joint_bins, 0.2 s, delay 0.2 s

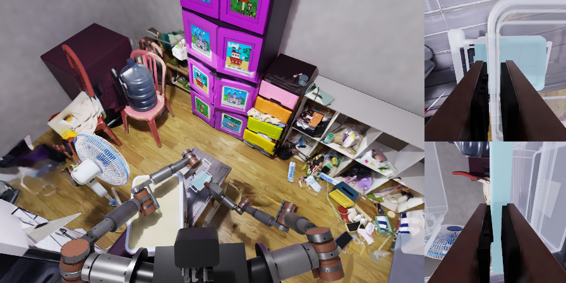R joints -66 86 40 -37 24 -28 93, 525 -21 71, 72 67 -19, -14 -13 -98, 6. L joints -141 -104 145 -37 -34 76 -99, 563 62 167, 5 -5 -100, 69 -72 7, 7. Camera -94 -34 1548, 54 -2 -84, -5 -100 0

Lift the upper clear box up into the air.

130 130 127 135 127 124 130 0 128 128 128 128 128 128 128 0
